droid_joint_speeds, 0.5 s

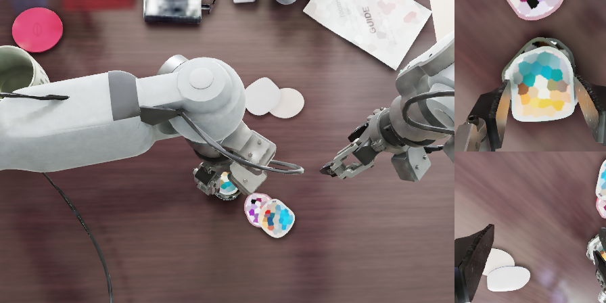R joints -90 -56 26 119 -75 26 24, 340 -257 112, 0 26 -97, -72 67 18, 77. L joints -2 -74 51 -101 16 41 88, 322 -86 24, -9 -13 -99, -77 63 -1, 47. Camera 156 -20 872, 24 -8 -97, -2 -100 8

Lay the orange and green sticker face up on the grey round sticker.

[0.00, -0.01, -0.01, 0.00, 0.00, -0.01, 0.00, 0.21, 0.01, 0.00, 0.00, 0.00, 0.01, -0.01, 0.00, 0.63]
